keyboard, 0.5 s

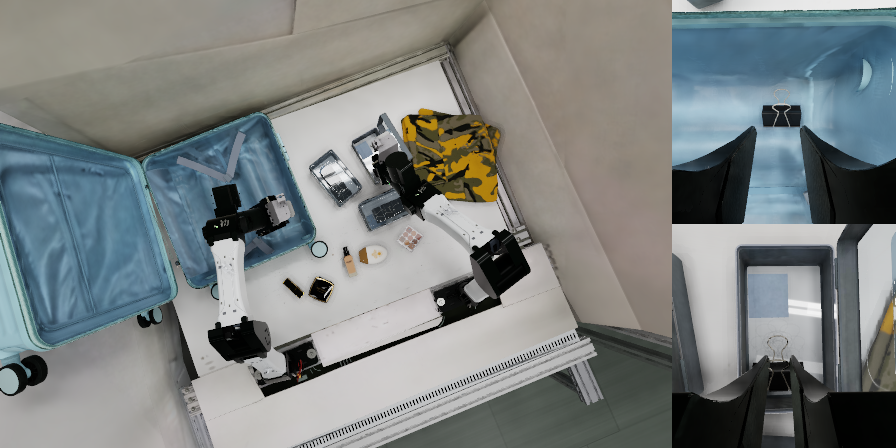R 136 993 268, -36 63 69, 87 -4 49, 19. L -175 949 100, 61 74 29, 36 6 -93, 39. Camera 1061, 0 100 8, 100 0 0

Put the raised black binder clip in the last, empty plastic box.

R> d1 f1 x15
